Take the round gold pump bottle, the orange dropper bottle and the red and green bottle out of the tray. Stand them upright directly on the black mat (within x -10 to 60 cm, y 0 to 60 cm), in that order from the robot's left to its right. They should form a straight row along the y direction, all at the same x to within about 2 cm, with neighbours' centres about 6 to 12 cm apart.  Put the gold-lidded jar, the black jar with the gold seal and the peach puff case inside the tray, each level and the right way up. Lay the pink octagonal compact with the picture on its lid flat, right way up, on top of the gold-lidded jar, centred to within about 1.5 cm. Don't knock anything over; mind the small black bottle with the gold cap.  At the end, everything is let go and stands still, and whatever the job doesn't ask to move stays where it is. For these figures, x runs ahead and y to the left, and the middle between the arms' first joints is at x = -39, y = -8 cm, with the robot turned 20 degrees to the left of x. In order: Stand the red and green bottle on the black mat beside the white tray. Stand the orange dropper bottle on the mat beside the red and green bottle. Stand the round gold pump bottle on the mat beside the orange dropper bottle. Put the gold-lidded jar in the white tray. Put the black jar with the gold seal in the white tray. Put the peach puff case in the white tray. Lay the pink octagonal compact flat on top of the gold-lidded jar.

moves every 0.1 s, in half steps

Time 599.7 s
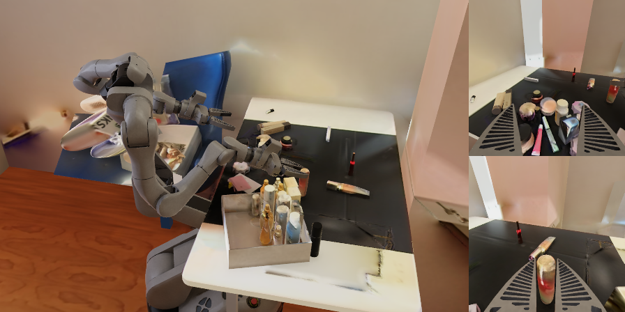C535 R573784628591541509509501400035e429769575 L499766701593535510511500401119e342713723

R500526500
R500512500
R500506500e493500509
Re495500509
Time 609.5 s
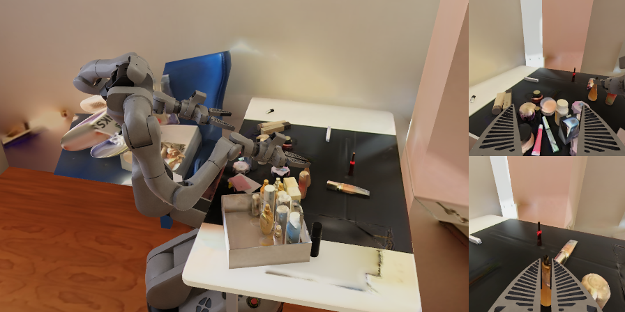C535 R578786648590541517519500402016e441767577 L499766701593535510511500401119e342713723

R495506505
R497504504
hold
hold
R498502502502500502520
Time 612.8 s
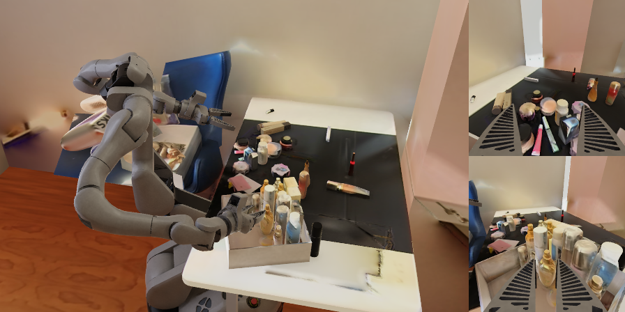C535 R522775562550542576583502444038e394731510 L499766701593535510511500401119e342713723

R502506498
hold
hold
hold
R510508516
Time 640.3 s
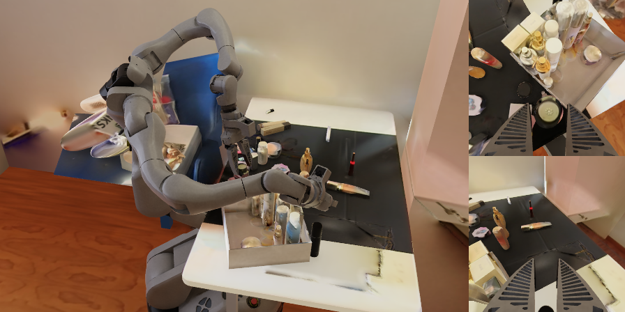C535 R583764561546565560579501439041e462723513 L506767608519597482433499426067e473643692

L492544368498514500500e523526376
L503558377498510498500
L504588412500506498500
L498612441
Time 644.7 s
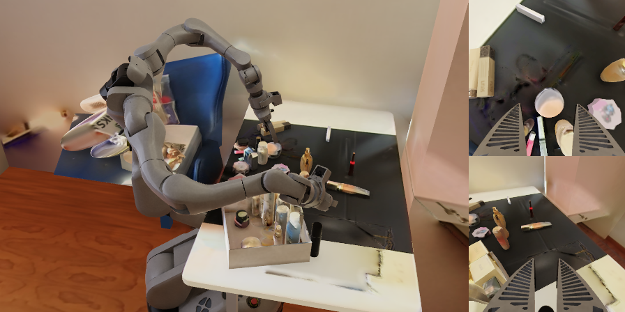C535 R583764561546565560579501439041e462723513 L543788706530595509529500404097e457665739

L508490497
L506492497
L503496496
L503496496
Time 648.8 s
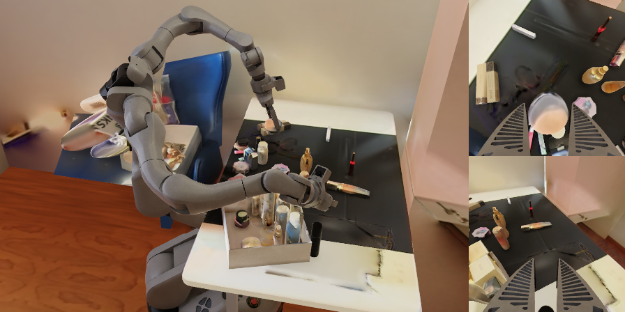C535 R583764561546565560579501439041e462723513 L544766699531595505519499402080e454650733

L479432392500546498500e491440464
L473454375500552498500
L472470369500552498500
L466488368502552500500
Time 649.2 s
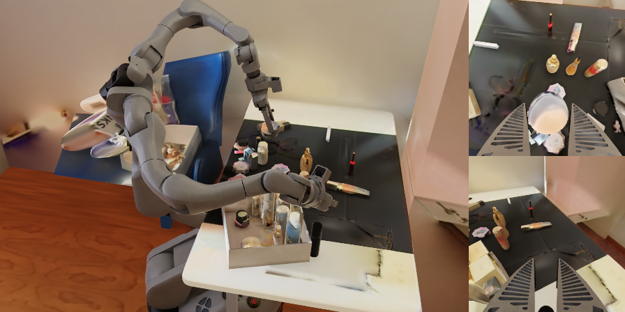C535 R583764561546565560579501439041e462723513 L538757674532595494485499401080e455642727

L464496368502550500500
L460502369502546500500
L456502369500542500500
L454502368502538502500
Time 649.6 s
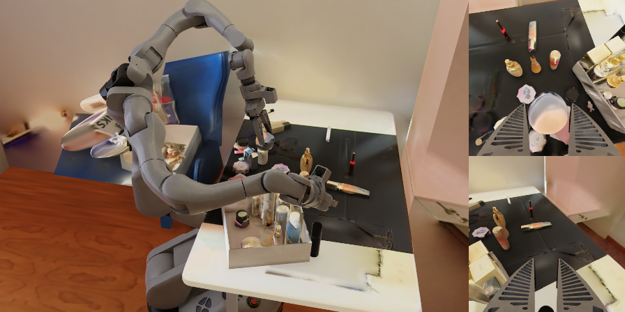C535 R583764561546565560579501439041e462723513 L530757649528595485456499410080e460639717

L452502370502534502500
L450502368502530502500
L448502367502526502500
L446502367500522502500e531502420
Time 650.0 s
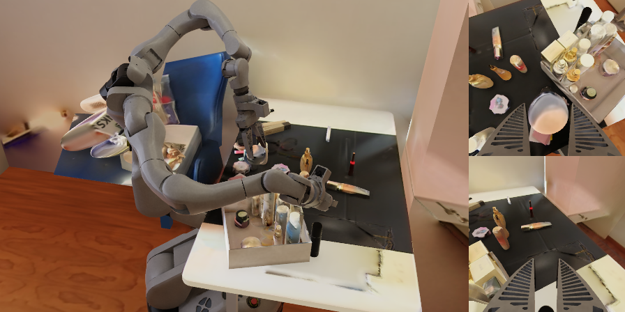C535 R583764561546565560579501439041e462723513 L520756623524595481439500421080e466637702

L446502367500520502500e528504415
L448508367502518502500
L450508366502516500500
L456518365500518500500
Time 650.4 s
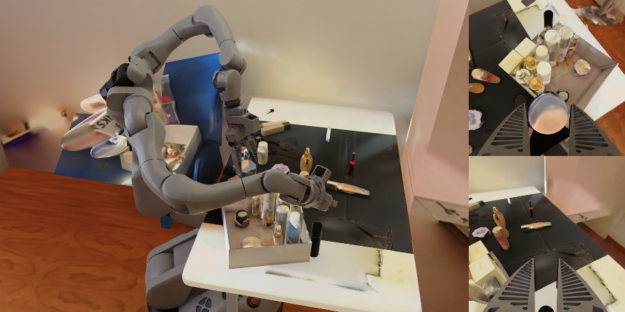C535 R583764561546565560579501439041e462723513 L511757601520596480431499428080e470637686

L465528364500520500500
L486544381500518500500
L504554400498518498500
L527574425496516497500e534586444
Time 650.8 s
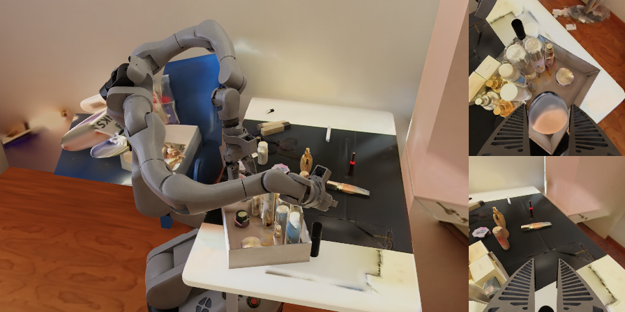C535 R583764561546565560579501439041e462723513 L510766577520595477422501437080e473647666

L539590441496516499500e540602457
L530608456496510501500
L521612465498508502500
L509598479
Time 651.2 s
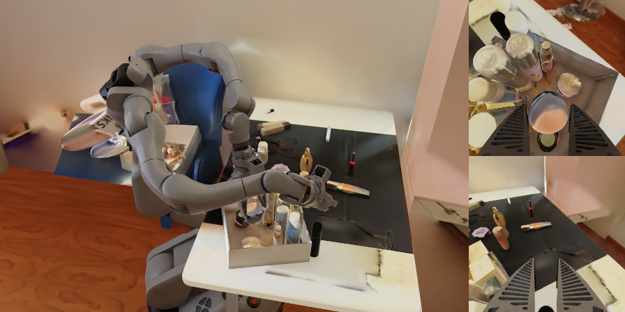C535 R583764561546565560579501439041e462723513 L517783570519595474418501443080e479662659

L500580488e520576499
L499560492e521568509
L494554497
L498540498
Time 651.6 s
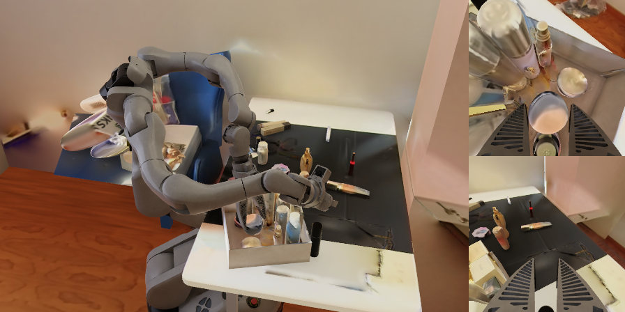C535 R583764561546565560579501439041e462723513 L517796569518595474417500444080e481674658

L501530496
L503522494
L503518494e507528507
L505510497e507524509
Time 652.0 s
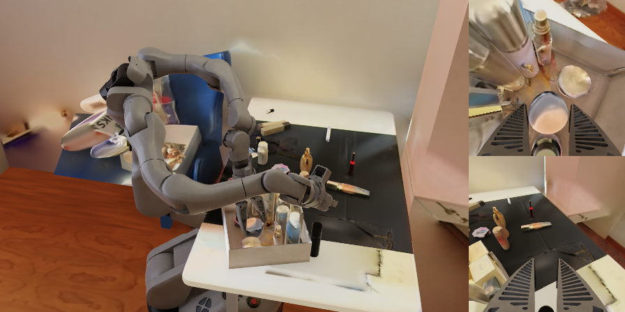C535 R583764561546565560579501439041e462723513 L517801569518595474417500444080e482679658

L500506500
L504500499
L506498497
L504498499
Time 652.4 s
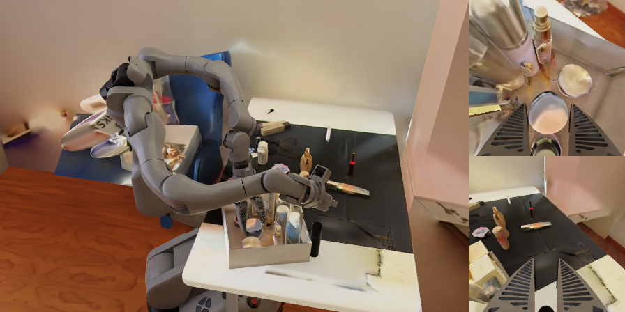C535 R583764561546565560579501439041e462723513 L517802569518595474417500444080e482680659

hold
hold
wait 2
L500500498498500500514
L500500498498500500513
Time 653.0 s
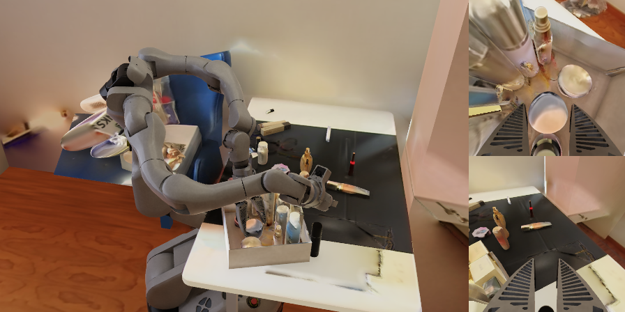C535 R583764561546565560579501439041e462723513 L517802569518595473417500444087e482680659

L500500500500500500510
hold
L502480500
L502458500
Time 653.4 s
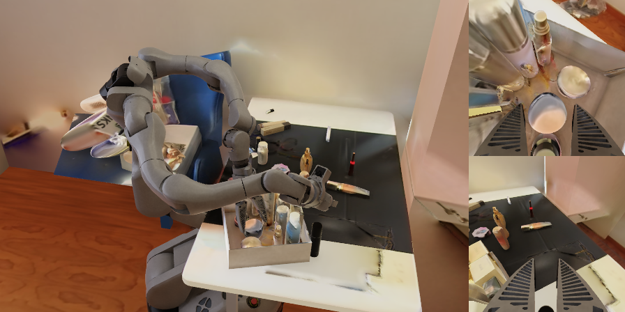C535 R583764561546565560579501439041e462723513 L517799568518595473417500444092e483679660

L497434506e505480523
L490424513502498502500e506474529
L462438539505494505500
L446446557507490505500
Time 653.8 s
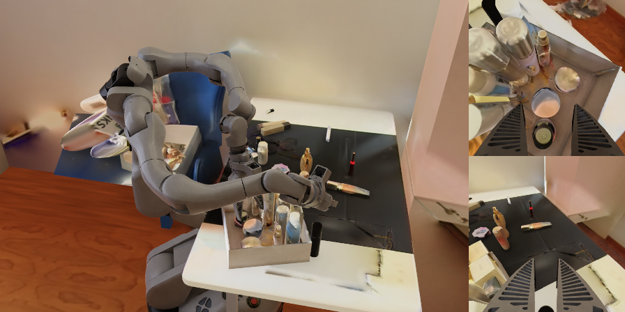C535 R583764561546565560579501439041e462723513 L512786573517596476419499441092e483673666

L447462573505488505500
L460474585506486503500e498442568
L482488613504486503505e495444590
L510490633500484498505
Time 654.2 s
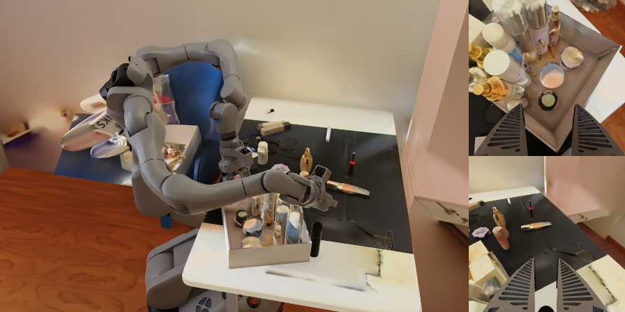C535 R583764561546565560579501439041e462723513 L505782591516597480424499435095e483665681

L526500643498484500500
L538506645498484498500
L547510642498486498500e469484619
L547512640496488497500e460486614
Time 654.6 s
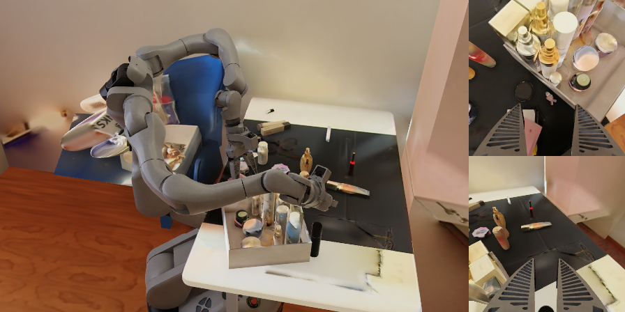C535 R583764561546565560579501439041e462723513 L512784618520596480431499428096e480664705

L556508635495488493500
L556512633495488493500
L558516631493490495505
L561522630493490495505
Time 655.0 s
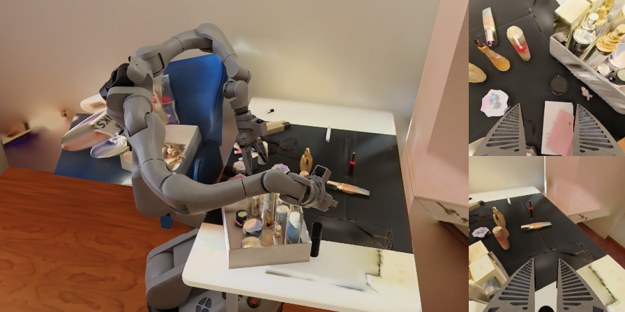C535 R583764561546565560579501439041e462723513 L523785640526594478435500424098e471665724

L565526628491492493500
L571528625491492491500e436556580
L567528614491492491500e444556565
L556538607491492493500
